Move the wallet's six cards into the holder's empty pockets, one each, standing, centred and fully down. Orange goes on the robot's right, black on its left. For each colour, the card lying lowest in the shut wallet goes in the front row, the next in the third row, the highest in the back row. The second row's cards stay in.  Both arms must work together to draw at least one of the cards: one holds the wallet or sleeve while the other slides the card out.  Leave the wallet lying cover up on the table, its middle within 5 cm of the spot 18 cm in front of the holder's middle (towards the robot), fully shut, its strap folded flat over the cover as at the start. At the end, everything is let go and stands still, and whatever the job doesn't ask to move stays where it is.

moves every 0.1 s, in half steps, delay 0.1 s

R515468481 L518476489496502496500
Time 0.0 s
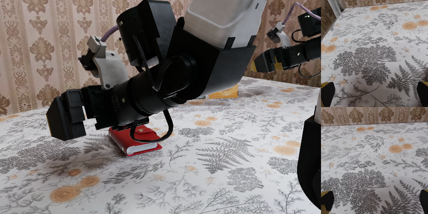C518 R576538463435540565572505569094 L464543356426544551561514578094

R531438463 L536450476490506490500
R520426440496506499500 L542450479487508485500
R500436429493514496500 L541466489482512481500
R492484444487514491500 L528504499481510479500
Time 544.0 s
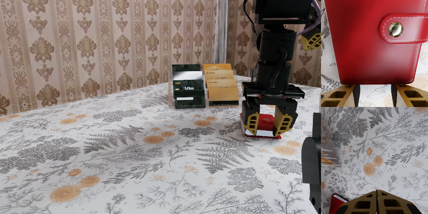C518 R598521437464589527593535509000 L550557375500600506598501482036

L517514538493498502500
L515514531490498502500
L514514526490496502500
L510516515490496502500
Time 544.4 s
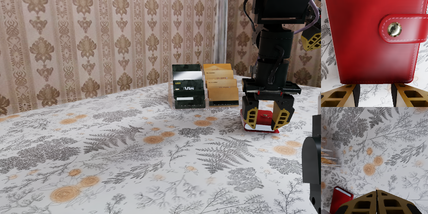C518 R598521437464589527593535509000 L552557383500600508598501481036

L509516503490496502500
L502508480490496502500
L497500465489498503500
L491470454489498503500
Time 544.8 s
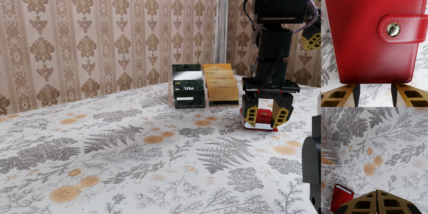C518 R598521437464589527593535509000 L553557384500600508598501481036

L487436444490498502500
L485404445493498502500
L482396445493498502500
L486432454490498502500
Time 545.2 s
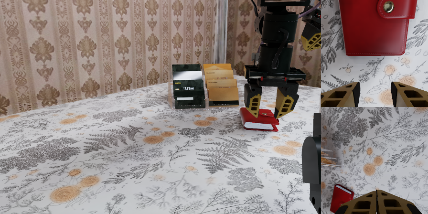C518 R598521437464589527593535509000 L552547379500600508598501481036

L490464469489498503500
L492488482489498503500
L494492489490498502500
L494492495493498502500
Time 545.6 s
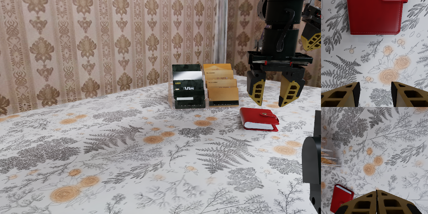C518 R598521437464589527593535509000 L551542375500600506598501481036

L494492497
L496496499
L497502497
L497506497
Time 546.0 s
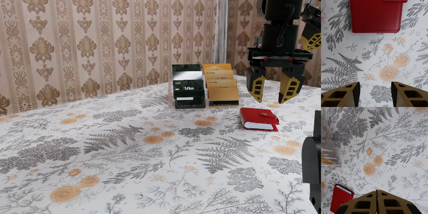C518 R598521437464589527593535509000 L551540375500600505598501481036

L499508499
L499508499
L499508501
L499504501
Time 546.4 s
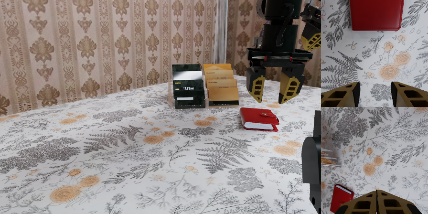C518 R598521437464589527593535509000 L550540374500600503598501482036

hold
hold
hold
hold
R501500499500500500520 L478488485504494501511
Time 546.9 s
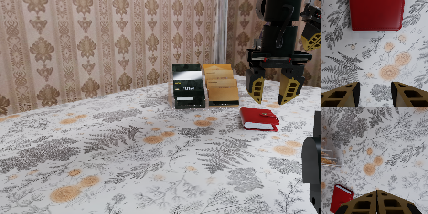C518 R598521437464589527593535509000 L550541374499600503598501482036

R500500500500500500520 L455478469508488500511
R500500500500500500515 L435468453511482500506
L450468459513488501500
R500500500500500500521 L455462463516490501511
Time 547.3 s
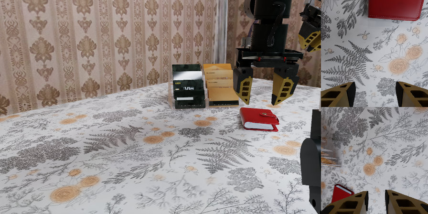C518 R598521437464589527593535509019 L545540371499600503599501488046

R500500500500500500521 L452468458513490501511
R500500500500500500511 L440470444513488501506
L453474456511490502500
R501500499500500500521 L457472455511492502512
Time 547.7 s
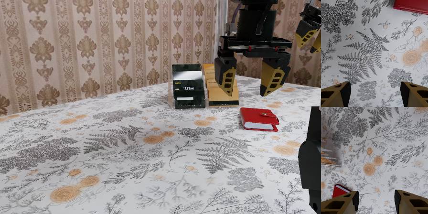C518 R598521437464589527593535509040 L534533365499599511600502499057

R501500499500500500521 L454474452510492501512
R500500500500500500511 L446474444510490501506
L457478452508494500500
R500500500500500500520 L472480460507498498511
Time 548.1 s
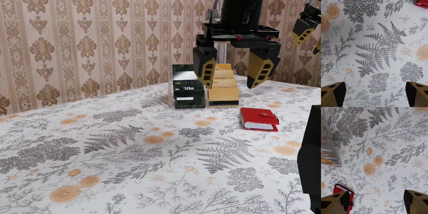C518 R598521437464589527593535509060 L525528360496599516600503508068

R500500500500500500520 L479488464506500497511
R500500500500500500511 L482490464506498497506
L486490465507500498500
L492490471506502497500
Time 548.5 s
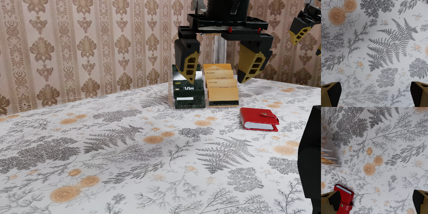C518 R598521437464589527593535509079 L520526356495598518599503512079

L495494476506502497500
L498496479
L499496480506502497500
L499494480507502498500
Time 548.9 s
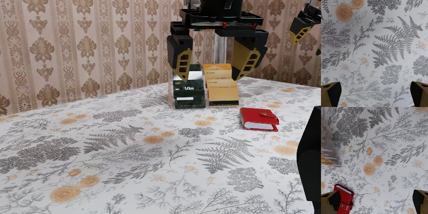C518 R598521437464589527593535509079 L516524353495598519599502515079

L499494480507502498500
L504498484
L508500488
L511504491
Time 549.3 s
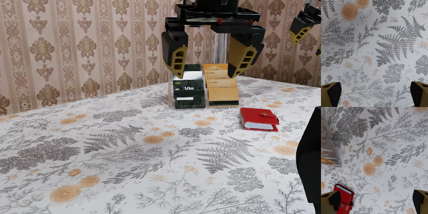C518 R598521437464589527593535509079 L515523352494598521599502516079

L511504491
L511504491
L511504491
L508500494
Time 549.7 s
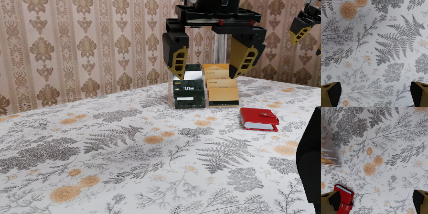C518 R598521437464589527593535509079 L515523351495598521599502515079

L506498500
hold
hold
hold
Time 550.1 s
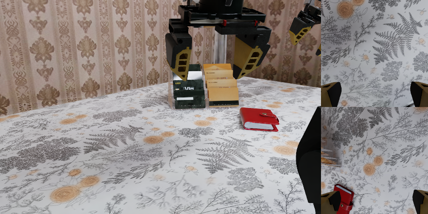C518 R598521437464589527593535509079 L516523350496598522599501514079

hold
hold
hold
hold
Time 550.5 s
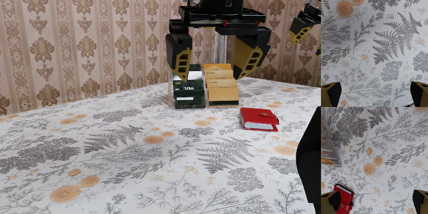C518 R598521437464589527593535509079 L516523350496598522599501514079

hold
hold
hold
hold
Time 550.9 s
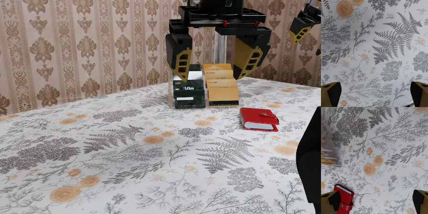C518 R598521437464589527593535509079 L516523350496598522599501514079

hold
hold
hold
hold
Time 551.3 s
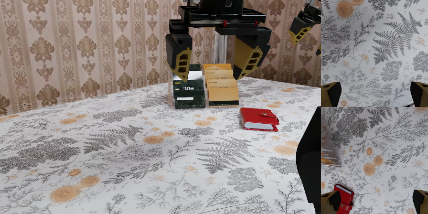C518 R598521437464589527593535509079 L516523350496598522599501514079

done
